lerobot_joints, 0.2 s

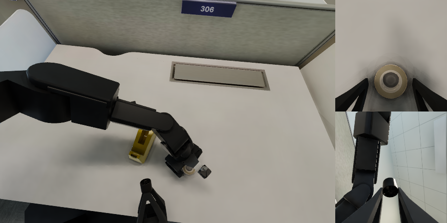R joints -18 11 41 -70 42 -37 -53, 405 30 188, 20 80 57, -14 -55 82, 23. L joints 57 -16 -78 47 50 -35 -37, 548 47 19, 18 -45 -88, -94 -35 -1, 67. Camera 452 38 549, 20 40 -89, 91 -41 2
{"right_j1.pos": -17.9, "right_j2.pos": 10.7, "right_j3.pos": 41.4, "right_j4.pos": -69.8, "right_j5.pos": 42.0, "right_j6.pos": -36.6, "right_j7.pos": -53.4, "right_grip.pos": 23, "left_j1.pos": 57.4, "left_j2.pos": -15.9, "left_j3.pos": -78.4, "left_j4.pos": 47.4, "left_j5.pos": 49.8, "left_j6.pos": -34.8, "left_j7.pos": -36.7, "left_grip.pos": 67}

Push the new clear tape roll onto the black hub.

{"right_j1.pos": -17.9, "right_j2.pos": 10.7, "right_j3.pos": 41.4, "right_j4.pos": -69.8, "right_j5.pos": 42.0, "right_j6.pos": -36.6, "right_j7.pos": -53.4, "right_grip.pos": 18, "left_j1.pos": 56.9, "left_j2.pos": -15.8, "left_j3.pos": -77.3, "left_j4.pos": 47.3, "left_j5.pos": 49.9, "left_j6.pos": -35.0, "left_j7.pos": -37.2, "left_grip.pos": 68}
